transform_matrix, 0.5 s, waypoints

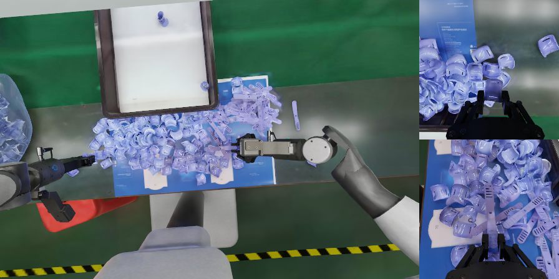R 274 -189 77, 6 71 -70, 100 -7 0, 14. L 276 271 102, 11 -3 -99, 3 100 -2, 27. Camera 305 -104 774, 0 -1 -100, -8 -100 1
right matrix: 0.049 0.997 0.055 0.274 0.702 -0.073 0.709 -0.189 0.711 0.004 -0.704 0.077; gripper: 0.014
left matrix: -0.994 0.025 0.108 0.276 0.023 0.999 -0.025 0.271 -0.108 -0.022 -0.994 0.102; gripper: 0.027

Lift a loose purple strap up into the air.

right matrix: 0.050 0.997 0.054 0.274 0.702 -0.073 0.708 -0.189 0.710 0.002 -0.704 0.077; gripper: 0.007
left matrix: -0.775 0.210 0.595 0.261 0.163 0.978 -0.132 0.398 -0.610 -0.006 -0.792 0.079; gripper: 0.021
